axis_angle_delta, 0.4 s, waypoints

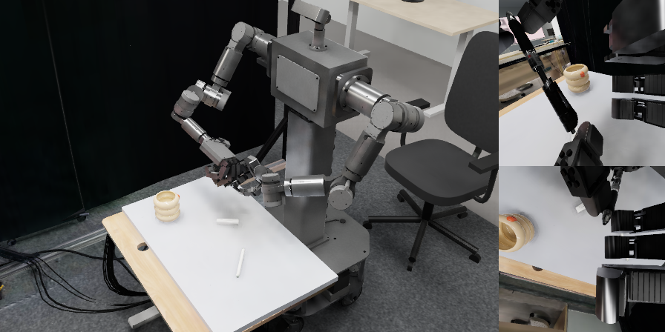R 388 -59 233, 22 -10 -97, -20 -98 6, 8, tips -61 -81 124, -61 -98 123, -33 -102 108, -5 -90 64. L 296 -92 142, 79 -10 -61, -15 -99 -4, 29, tips -63 90 123, -59 122 118, -37 148 125, -11 105 33. Camera 1163 1305 1367, -46 -69 -56, -83 56 0

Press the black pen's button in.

right position: 0.8 -0.2 0.9; rotation: -0.45 0.70 0.55 0.7; gripper: 0.7; thumb: 0.0 0.0 0.0; index: 0.0 0.0 0.0; middle: 0.0 0.0 0.0; ring: 0.0 0.0 0.0
left position: 0.2 -0.1 0.1; rotation: -0.70 -0.71 -0.08 0.9; gripper: 3.1; thumb: 0.1 0.0 0.0; index: 0.0 0.0 0.0; middle: 0.0 0.0 0.0; ring: 0.0 0.0 0.0
